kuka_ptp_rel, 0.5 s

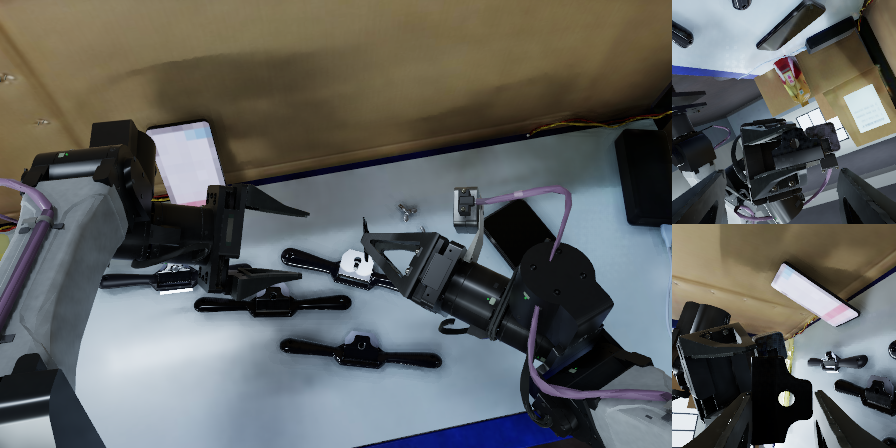R joints 20 77 21 44 -26 67, 322 -36 195, 68 71 -18, 11 -34 -93, 31. L joints -4 113 86 -69 67 -56, 341 51 197, -10 -91 -39, 86 -28 43, 58. Camera 112 50 739, 41 -8 -91, -19 -98 0

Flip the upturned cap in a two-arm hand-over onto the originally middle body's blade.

R: PTP_REL {A1 0.03, A2 0.21, A3 0.09, A4 0.16, A5 0.02, A6 -0.09}
R: GRIP(26.0)
L: PTP_REL {A1 -1.64, A2 -0.83, A3 -1.40, A4 4.95, A5 2.01, A6 -12.66}
L: GRIP(58.6)
